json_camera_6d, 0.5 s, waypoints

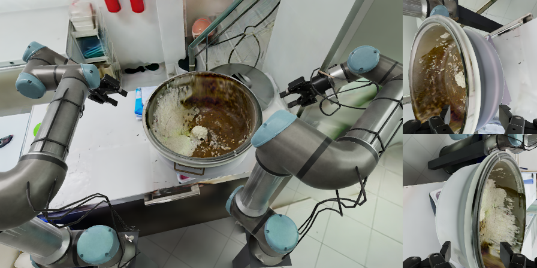R 330 -131 954, -77 36 52, -63 -44 -63, 70. L -314 -137 947, 72 40 57, -69 40 60, 70. Camera 1081, 1 -57 -82
{"right": {"position": [0.330, -0.131, 0.954], "rotation": [-0.006, 0.822, -0.569, -0.635, -0.442, -0.633], "gripper": 0.070}, "left": {"position": [-0.314, -0.137, 0.947], "rotation": [-0.008, 0.826, -0.563, -0.695, 0.400, 0.598], "gripper": 0.070}}

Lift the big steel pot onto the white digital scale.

{"right": {"position": [0.328, -0.130, 0.955], "rotation": [-0.006, 0.821, -0.570, -0.636, -0.443, -0.632], "gripper": 0.070}, "left": {"position": [-0.314, -0.137, 0.947], "rotation": [-0.008, 0.826, -0.563, -0.695, 0.400, 0.597], "gripper": 0.070}}
